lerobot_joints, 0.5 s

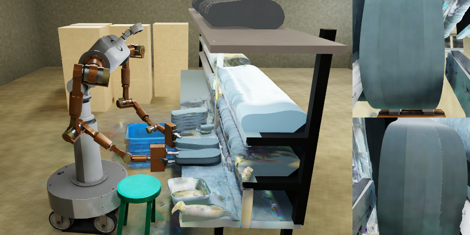R joints 126 -114 -64 -74 138 37 -72, 403 -232 56, 98 20 -1, -1 -1 -100, 42. L joints 43 95 -62 -67 14 -21 -99, 396 11 55, 63 -78 -1, 0 0 100, 42. Camera 575 -1838 892, -10 93 -34, 99 11 0
{"right_j1.pos": 125.7, "right_j2.pos": -113.7, "right_j3.pos": -64.0, "right_j4.pos": -74.1, "right_j5.pos": 137.9, "right_j6.pos": 37.4, "right_j7.pos": -72.4, "right_grip.pos": 50, "left_j1.pos": 42.9, "left_j2.pos": 94.9, "left_j3.pos": -61.7, "left_j4.pos": -66.7, "left_j5.pos": 14.4, "left_j6.pos": -20.7, "left_j7.pos": -98.7, "left_grip.pos": 50}

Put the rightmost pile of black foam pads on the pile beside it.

{"right_j1.pos": 119.9, "right_j2.pos": -109.0, "right_j3.pos": -71.1, "right_j4.pos": -78.4, "right_j5.pos": 141.9, "right_j6.pos": 35.0, "right_j7.pos": -71.0, "right_grip.pos": 73, "left_j1.pos": 46.8, "left_j2.pos": 92.7, "left_j3.pos": -61.4, "left_j4.pos": -73.2, "left_j5.pos": 15.1, "left_j6.pos": -17.1, "left_j7.pos": -99.7, "left_grip.pos": 73}
